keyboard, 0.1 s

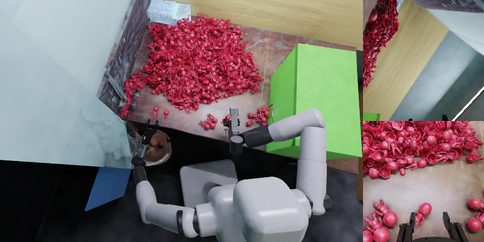R 294 1108 312, 11 70 70, 99 -12 -4, 48. L -167 1063 278, 36 -39 85, -60 -79 -11, 52. Camera 1221, 0 97 26, 100 0 0

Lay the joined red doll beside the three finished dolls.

esc
